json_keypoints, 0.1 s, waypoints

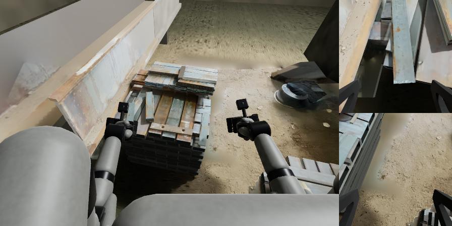R 597 -275 106, 74 -12 -66, 3 -98 21, 89. L 586 283 92, 72 14 -67, 1 -98 -19, 89. Base. Camera 64 61 717, 69 0 -72, 0 -100 0
{"right": {"points": [507.6, -261.0, 184.6, 595.3, -222.1, 94.2, 598.0, -328.9, 116.9]}, "left": {"points": [499.3, 265.9, 172.8, 586.9, 229.5, 81.3, 585.5, 336.7, 102.5]}, "base": [0.0, 0.0, 0.000]}

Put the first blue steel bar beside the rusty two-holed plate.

{"right": {"points": [507.1, -261.2, 184.6, 594.8, -222.4, 94.2, 597.6, -329.1, 116.9]}, "left": {"points": [499.1, 265.3, 172.8, 586.7, 228.9, 81.2, 585.2, 336.2, 102.4]}, "base": [4.7, -1.1, -0.003]}
